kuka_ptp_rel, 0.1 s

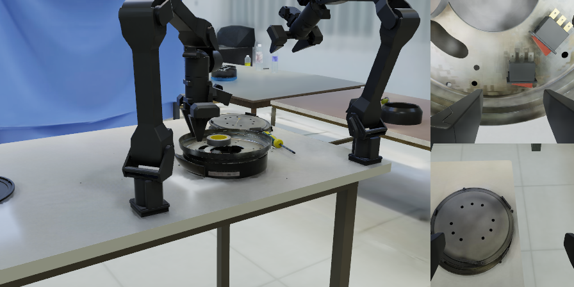R joints 1 71 73 -44 -1 1, 354 -301 273, 74 3 -67, 2 -100 -2, 86. L joints -51 87 63 -68 0 52, 157 118 97, -1 2 -100, -97 23 1, 44. Camera -805 625 385, 83 -48 -28, -50 -86 0

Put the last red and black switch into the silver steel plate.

L: PTP_REL {A1 4.74, A2 1.42, A3 4.72, A4 -3.62, A5 0.98, A6 8.49}
L: GRIP(43.6)
